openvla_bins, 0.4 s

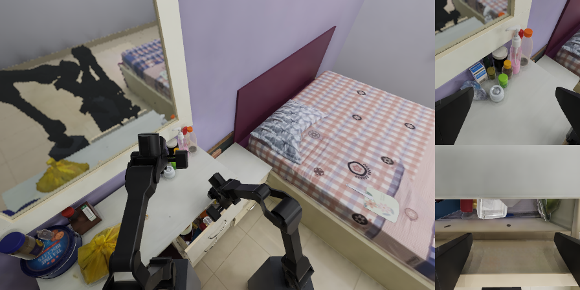R 22 296 963, -15 52 84, 69 -55 47, 86. L -195 39 747, -3 -18 98, 100 -3 3, 86. Camera 885, 0 -64 -77

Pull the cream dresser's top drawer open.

139 136 121 127 127 129 255 128 128 128 128 128 128 255
